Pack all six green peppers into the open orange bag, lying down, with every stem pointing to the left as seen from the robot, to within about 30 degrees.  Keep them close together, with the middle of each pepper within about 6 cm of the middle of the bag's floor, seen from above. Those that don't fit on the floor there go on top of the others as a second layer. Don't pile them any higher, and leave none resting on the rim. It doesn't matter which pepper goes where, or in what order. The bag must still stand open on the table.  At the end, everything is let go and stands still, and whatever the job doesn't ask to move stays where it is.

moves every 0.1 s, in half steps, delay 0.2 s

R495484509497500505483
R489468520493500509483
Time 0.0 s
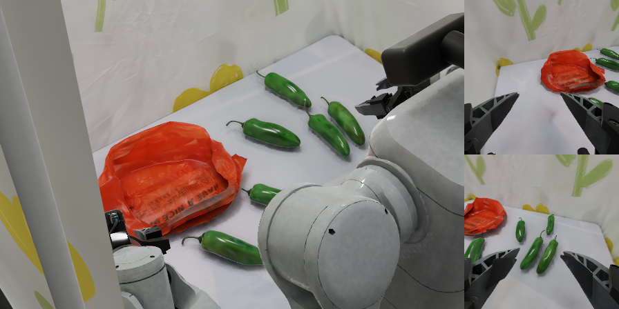C546 R570726510434559546558502581079e640711413 L454724421470558576593502536079e534710326

R471466556485502521491
R454474585475504533500
R447486594475506531500
R446496588478506524500
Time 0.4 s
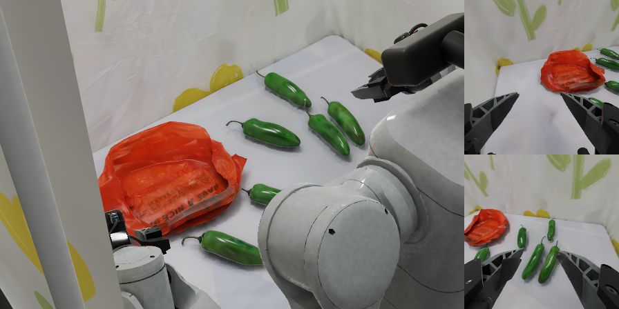C546 R566722516428556541558517580063e638713422 L454724421470558576593502536079e534710326

R433514593477504508500
R424534600476500490500e542428663
R426550586483496462500e537398680
R438550564496494444500e513382668
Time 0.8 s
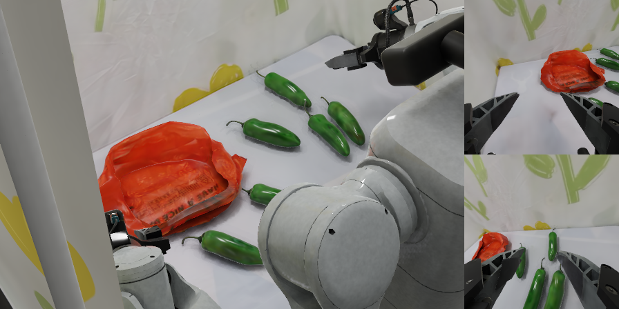C546 R551723536422553532557540572063e635708448 L454724421470558576593502536079e534710326

R457538534504492442500
R467530518507494446500
R475522510506496454500
R481516509506498462500
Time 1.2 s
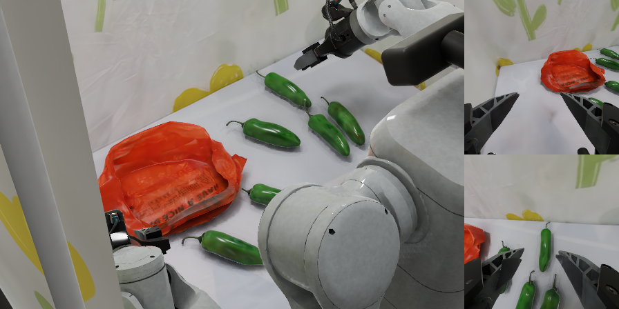C546 R542732544443577529565521573063e637691474 L454724421470558576593502536079e534710326

R488516510505500473500
R489516508505500481500
R492510503502500489500
R496500501
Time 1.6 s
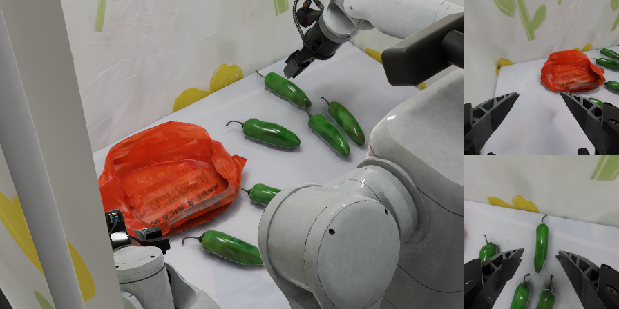C546 R538738545465588531568501574063e629680485 L454724421470558576593502536079e534710326

hold
hold
hold
R497518505
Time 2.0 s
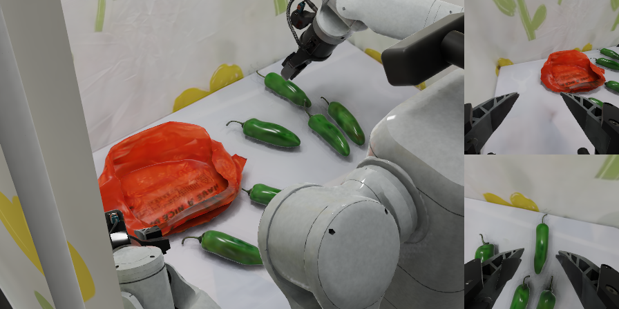C546 R538738545466589531568500574063e627679486 L454724421470558576593502536079e534710326

R492536510500502502500
R488552510
R488560510496502501500e477494508
R487552508e478488512
R492538512
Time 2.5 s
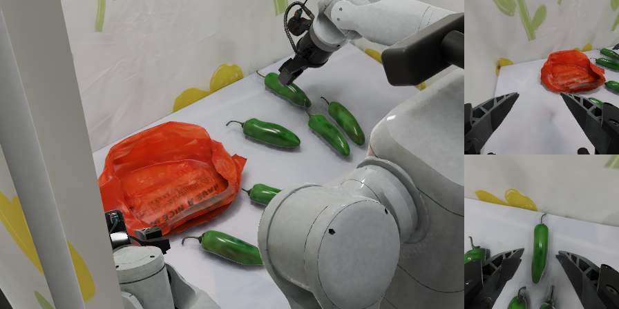C546 R536747547465588531569502573063e624680486 L454724421470558576593502536079e534710326

R491528508502500500487
R492524503500500500487
R494514501500500500493
R498506500e497492505
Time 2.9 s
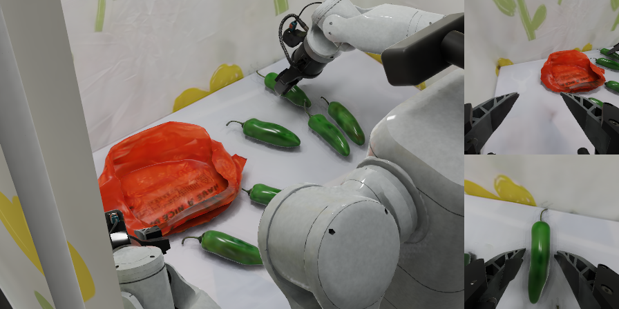C546 R534753549466588532569501573051e621679487 L454724421470558576593502536079e534710326

Re499490504
R503498504
R501498504
hold
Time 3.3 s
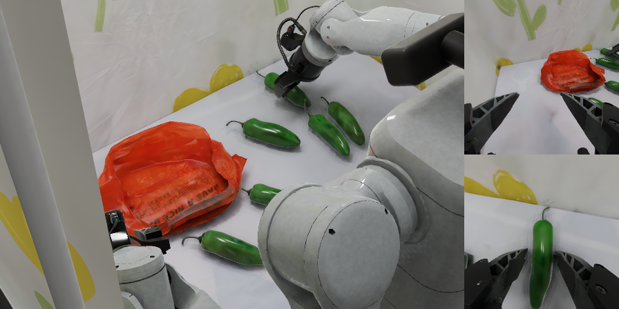C546 R534754549466588531569501573051e620679488 L454724421470558576593502536079e534710326

hold
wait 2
R500500500500500500470
R500500500500500500470
R500500500500500500482
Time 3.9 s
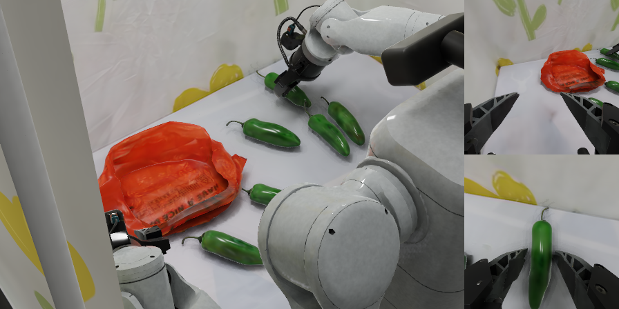C546 R534754549466588532569501573044e620679488 L454724421470558576593502536079e534710326

R500500500498500500487
R500500500498500500488
R500500500500500500488
R500480498
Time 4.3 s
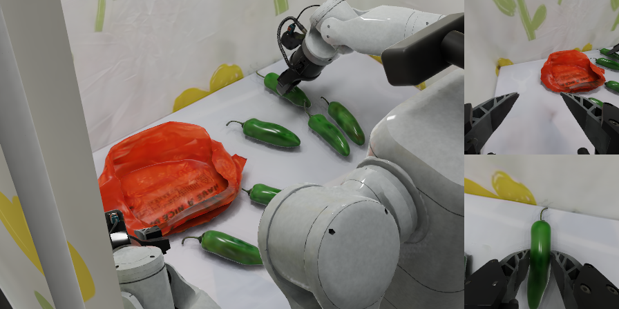C546 R534754549466588532569501572033e620678488 L454724421470558576593502536079e534710326

R500458498
R477432486504488501490
R454420469509478503490
R421424443511466506490
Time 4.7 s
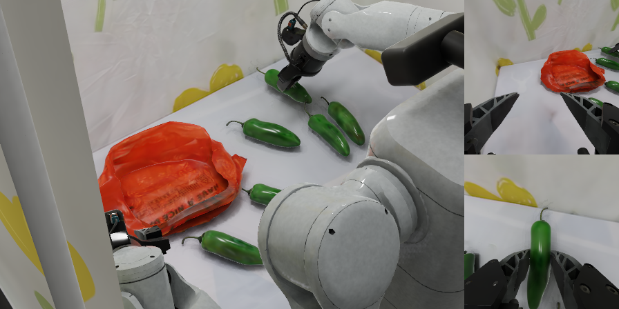C546 R533749548466589531568501573033e621677488 L454724421470558576593502536079e534710326

R404434427514458508490e484468515
R393448411513452506490e471468517
R393452411515452504490
R391458407513452504490
